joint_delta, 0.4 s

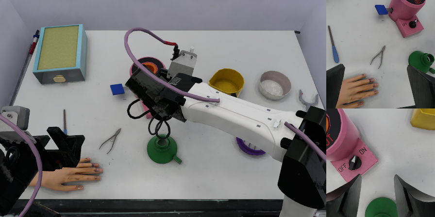R joints 52 112 92 -48 47 64, 346 -23 147, 76 -24 -61, -34 -94 -6, 46. L joints -24 17 36 -40 -10 -20, 186 250 214, 92 -19 -34, -10 -96 26, 93. Camera -35 16 727, 51 -1 -86, -1 -100 1

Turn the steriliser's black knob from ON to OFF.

R488659741354466541493
